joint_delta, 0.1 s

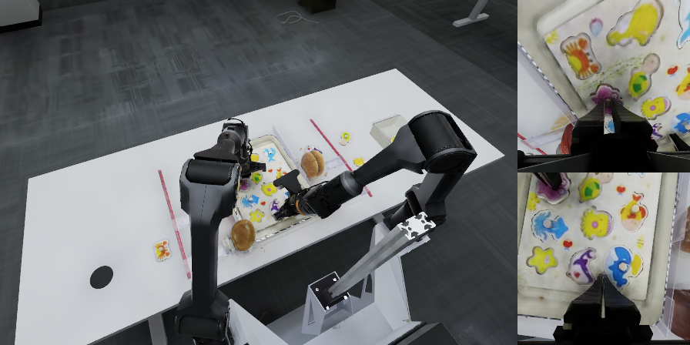R joints 68 108 -45 -49 28 103, 199 -31 24, 35 4 -93, 12 -99 1, 0. L joints -31 124 -88 -3 58 -10, 353 69 26, -3 1 -100, -39 -92 0, 10. Camera -97 217 748, 52 -24 -82, -43 -90 0

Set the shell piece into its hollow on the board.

R498505496519500483500 L503496490495516500490
